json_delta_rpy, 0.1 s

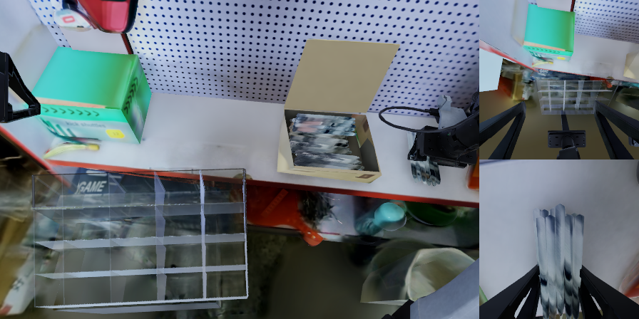R 367 -456 18, 24 -5 -97, -27 -96 -1, 49. L 279 275 312, 45 0 -89, 1 -100 1, 98. Camera 56 -3 550, 51 -4 -86, -5 -100 2

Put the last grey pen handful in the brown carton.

{"right": {"grip": 0.43}}
